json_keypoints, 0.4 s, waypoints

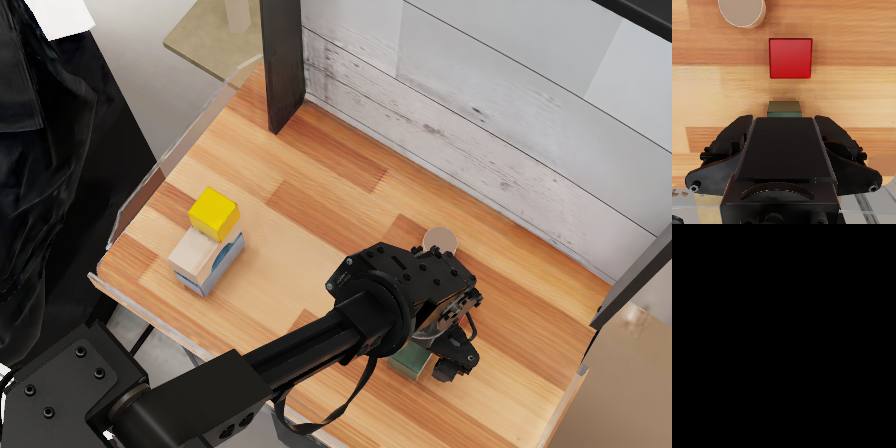R 266 -75 42, 2 -1 -100, -1 -100 1, 52. Camera 79 -120 773, 31 19 -93, 54 -84 0
{"arm": {"points": [263.7, -73.9, 162.5, 266.1, -39.3, 42.1, 265.1, -111.0, 42.9]}}

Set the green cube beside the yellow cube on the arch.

{"arm": {"points": [263.5, -74.3, 142.0, 264.8, -40.2, 21.8, 264.0, -109.6, 22.1]}}
